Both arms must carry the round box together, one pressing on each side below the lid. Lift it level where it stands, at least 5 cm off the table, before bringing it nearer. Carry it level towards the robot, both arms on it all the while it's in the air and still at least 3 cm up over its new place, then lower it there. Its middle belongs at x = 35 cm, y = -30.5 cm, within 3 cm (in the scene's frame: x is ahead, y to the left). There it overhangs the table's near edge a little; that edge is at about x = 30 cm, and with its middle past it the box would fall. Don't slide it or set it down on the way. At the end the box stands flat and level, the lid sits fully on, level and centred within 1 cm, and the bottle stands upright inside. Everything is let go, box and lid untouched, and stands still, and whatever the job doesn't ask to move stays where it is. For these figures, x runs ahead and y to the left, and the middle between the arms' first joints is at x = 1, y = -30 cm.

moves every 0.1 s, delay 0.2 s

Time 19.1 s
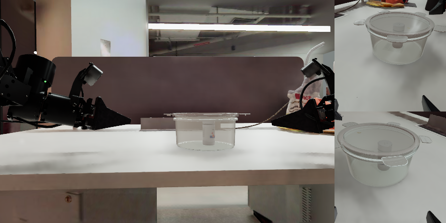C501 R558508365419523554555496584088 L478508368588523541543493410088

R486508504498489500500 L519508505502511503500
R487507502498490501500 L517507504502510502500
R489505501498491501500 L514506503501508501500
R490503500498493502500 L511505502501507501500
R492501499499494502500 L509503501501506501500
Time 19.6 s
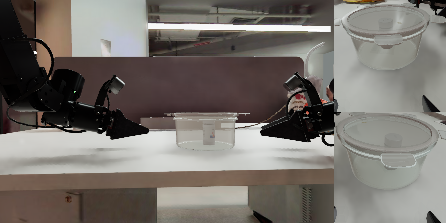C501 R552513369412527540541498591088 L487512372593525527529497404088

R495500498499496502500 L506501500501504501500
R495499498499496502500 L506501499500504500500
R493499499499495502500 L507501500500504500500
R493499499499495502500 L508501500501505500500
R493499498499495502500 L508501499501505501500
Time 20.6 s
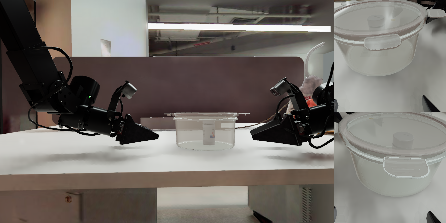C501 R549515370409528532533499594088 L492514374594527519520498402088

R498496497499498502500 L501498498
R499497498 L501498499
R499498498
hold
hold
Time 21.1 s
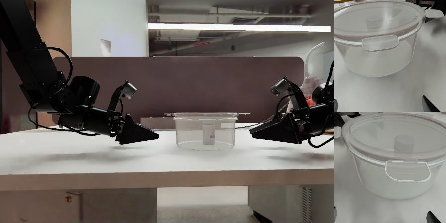C501 R548514370409527531532500595088 L492514373595527518519499402088

hold
hold
R498500503 L504500502
R496500506 L508500504
R492502512 L516502509
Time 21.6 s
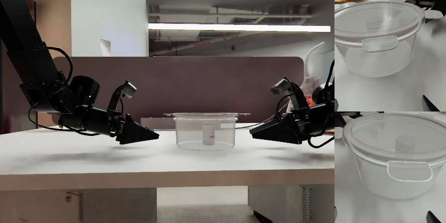C501 R548514370409526530532500595088 L493514374595527518519499402088

R489503516 L522504513
R485503516 L525505514
R486503515 L524505511498498501500
R492503512 L515504507497498501500
R494502509 L510503506498498501500
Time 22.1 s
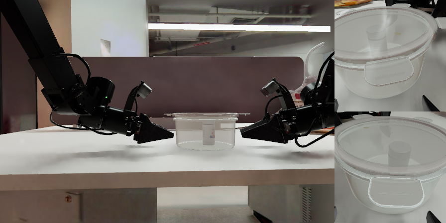C501 R542514375408525529530500595088 L503514378595526517517500402088

R494502508 L510503506498498501500
R493502507 L510503505499497501500
R494503507 L509503503
R493503503 L507501501
R494505501 L506499500
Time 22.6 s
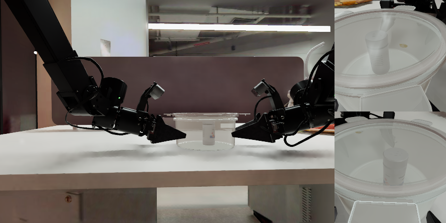C501 R539514377408525529530500595088 L509515379595526517518499402088

R494505499 L506499498
R492503498 L508499495
R490502496 L510499494
R487502495 L512499493
R487502494 L511499493
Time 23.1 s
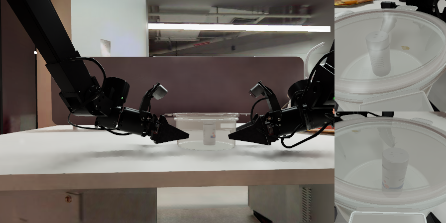C501 R538515377409526533533498594088 L509515380595527519520499402088

R488501494 L510499493
R487501494498498501500 L510499493
R487501494498498501500 L510499493
R488501494498497501500 L510499493
R488501494498497501500 L510499493
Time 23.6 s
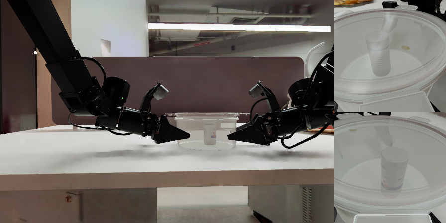C501 R538515377410526534535498594088 L509515379594527520521499402088

R488501494498497501500 L510499493
R487501494498497501500 L510499493
R487501494498497501500 L510499493
R488497495499497501500 L510495493501501501500
R488493495501497501500 L510491493502501500500
R488483494 L510481493
R488472495501497501500 L510470494
R488465496501497501500 L511463495502502499500
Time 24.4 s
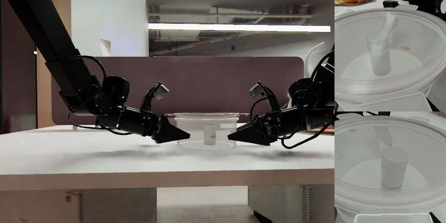C501 R538515377410527535535498593088 L509514379594528520521499402088

R488464496501496501500 L511462495502502499500
R488465496500496502500 L511463495
R487466495500496502500 L510463494502502499500
R488473495501496502500 L510470494502502499500
R488479495501496502500 L511476494502503499500
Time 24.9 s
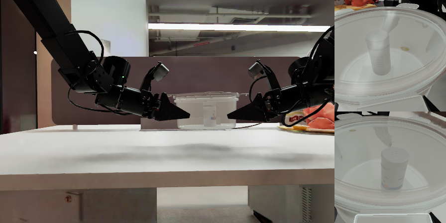C501 R538501377410527535536498593088 L509501379594528521522499402088

R488487495500496502500 L511484494502503499500
R488490495501496502500 L511488493502502499500
R487491494501495502500 L511488493502502498500
R487491495501495502500 L511489493502502498500
R488492495501496502500 L511489493503502498500
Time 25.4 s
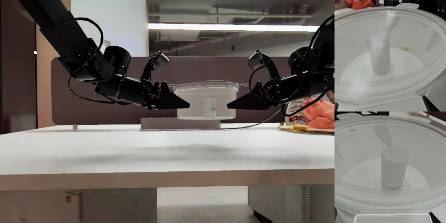C501 R538498377411528535536498593088 L509497380594529520522499402088

R488492495502496502500 L511490493503503498500
R487492495502496502500 L511490493503503499500
R488492495502496502500 L511490493503503499500
R488492495502495502500 L511490493502503498500
R487491495502495502500 L511489494502502498500
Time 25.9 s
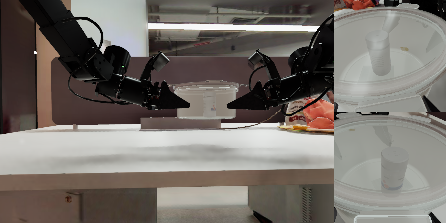C501 R538498377411528535536499593088 L509497379594529520522499402088

R488491495502496502500 L511489494503503498500
R486491491502496502500 L508489490503503498500
R484491488502495502500 L506489486503503498500
R478491478502495502500 L500489476503502498500
R474491470502495502500 L496489469503502498500
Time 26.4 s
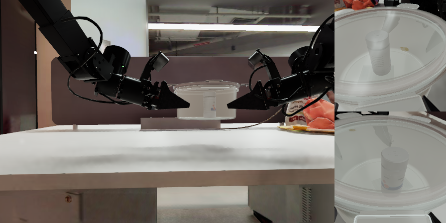C501 R538498376411528535536499593088 L509497378594529520522498402088

R471489466503496502500 L492489464503503498500
R471489464503496502500 L491488463503503498500
R475490472503496502500 L495489471504503497500
R475490472503496502500 L495489471504503497500
R473490467503496502500 L492490466503503497500
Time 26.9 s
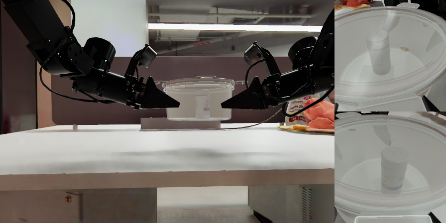C501 R531498362411529535536499593088 L502497365593529521522498403088

R476490471503495503500 L494489470503503498500
R476490472503495503500 L494489470503504497500
R474490467503495502500 L492491466503504497500
R477490471503496502500 L494491470503504497500
R477490471503496503500 L494491469503504497500
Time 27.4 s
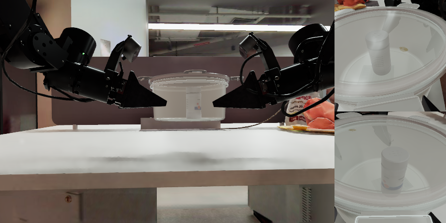C501 R523497349411529535536499593088 L495497351593529522523498403088

R475491466503496503500 L491492465503504498500
R478491472503496502500 L493492470503504498500
R482504479503496502500 L497505478503504497500
R484517482503496503500 L499518481503504497500
R486515486502496503500 L501516484502504498500
